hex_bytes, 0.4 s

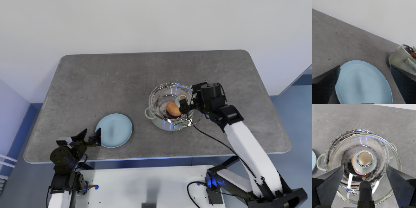R 140 620 398, -29 69 66, 94 6 34, 74. L -305 733 307, 28 22 93, 88 -45 -16, 88. Camera 867, -1 85 52, 100 1 0

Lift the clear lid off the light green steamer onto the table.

7CD8079168007FE800255800800800800800800000
